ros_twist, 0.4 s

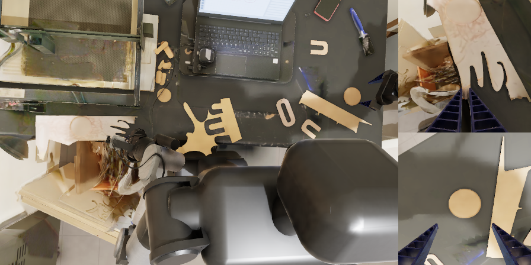R 322 -557 83, 0 0 -100, -90 45 0, 91. L 138 407 11, 21 61 -76, 95 -31 1, 14. Camera 159 202 992, 1 -9 -100, 0 -100 9

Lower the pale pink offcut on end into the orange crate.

right_twist: {linear: {x: 0.000, y: 0.000, z: 0.000}, angular: {x: 0.00, y: 0.00, z: 0.00}}
right_gripper: {position: 0.092}
left_twist: {linear: {x: 0.000, y: -0.004, z: 0.025}, angular: {x: 0.00, y: 0.00, z: 0.00}}
left_gripper: {position: 0.000}
